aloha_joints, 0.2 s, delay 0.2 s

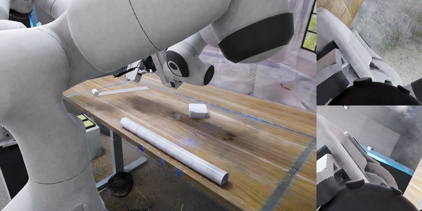R joints -56 66 74 -127 55 144 -31, 508 43 226, 0 100 1, 44 1 -90, 66. L joints 66 56 -70 -130 -54 131 66, 506 51 228, 0 -100 0, 47 0 88, 66. Camera -106 -632 418, 64 66 -39, 72 -69 0
[1.149, 0.983, -1.224, -2.267, -0.943, 2.281, 1.150, 0.84, -0.976, 1.155, 1.294, -2.223, 0.968, 2.517, -0.543, 0.85]

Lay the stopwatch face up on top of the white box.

[1.148, 0.983, -1.224, -2.267, -0.943, 2.280, 1.150, 1.00, -0.976, 1.155, 1.295, -2.223, 0.968, 2.519, -0.544, 0.76]
